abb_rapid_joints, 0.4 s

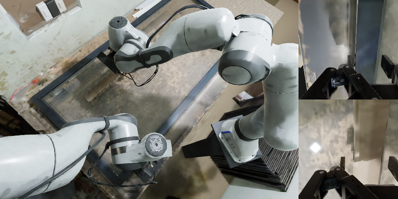R joints 43 44 2 -90 -2 135 105, 503 -74 47, 2 1 -100, 85 52 3, 71. L joints -75 38 -13 -103 14 139 -37, 39 -78 29, 2 2 -100, 84 53 3, 51. Camera 3 1 868, 32 -20 -93, -29 -95 10
T_ROB_R: MoveAbsJ [42.8,43.6,2.2,-90.3,-2.0,135.5,105.4], vmax, fine, tool0;
T_ROB_R: g_MoveTo 70.7;
T_ROB_L: MoveAbsJ [-75.1,38.5,-12.8,-103.3,13.8,139.2,-37.0], vmax, fine, tool0;
T_ROB_L: g_MoveTo 51.3;

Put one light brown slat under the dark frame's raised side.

T_ROB_R: MoveAbsJ [42.9,44.4,2.1,-89.8,-2.1,135.8,105.3], vmax, fine, tool0;
T_ROB_R: g_MoveTo 70.2;
T_ROB_L: MoveAbsJ [-75.4,39.4,-12.5,-102.8,14.1,139.8,-37.2], vmax, fine, tool0;
T_ROB_L: g_MoveTo 52.2;
